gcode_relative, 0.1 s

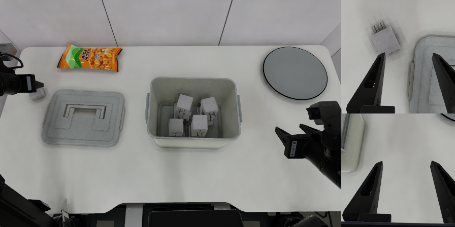R 244 -267 176, 71 7 -70, 10 -100 0, 60. L 411 457 99, 50 1 -87, 4 -100 1, 60. Camera 77 27 673, 38 0 -92, 0 -100 0

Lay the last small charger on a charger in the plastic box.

T1 G91 G1 X0.0 Y0.0 Z0.0 A0.0 B0.0 C0.0 S60.8
T2 G91 G1 X3.0 Y9.2 Z-8.2 A0.2 B0.8 C1.6 S60.5
